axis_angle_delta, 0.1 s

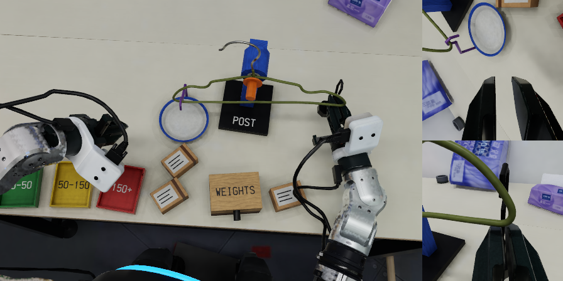R 429 -134 116, 90 44 -2, 44 -90 0, 4. L 272 205 120, 54 -35 -77, -63 43 -64, 15. Camera 82 -9 712, 34 10 -94, 27 -96 0

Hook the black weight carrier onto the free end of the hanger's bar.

right position: -0.1 1.1 0.3; rotation: -0.33 -0.94 -0.06 0.6; gripper: 0.0
left position: 0.0 0.0 0.0; gripper: 1.6
